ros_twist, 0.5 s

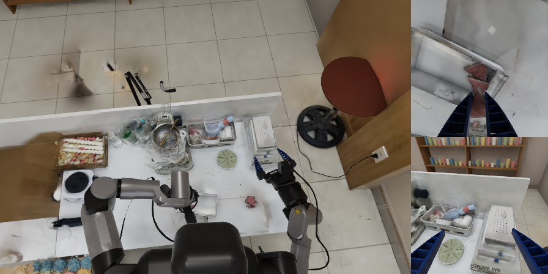R 439 -304 258, 92 29 -26, 30 -95 0, 102. L 289 56 97, -1 0 -100, -36 93 0, 18. Camera 77 -20 1347, 39 -2 -92, -5 -100 0

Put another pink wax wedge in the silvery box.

right_twist: {linear: {x: 0.000, y: 0.000, z: 0.000}, angular: {x: 0.00, y: 0.00, z: 0.00}}
right_gripper: {position: 0.102}
left_twist: {linear: {x: 0.011, y: -0.084, z: -0.025}, angular: {x: 0.01, y: 0.00, z: -0.55}}
left_gripper: {position: 0.011}
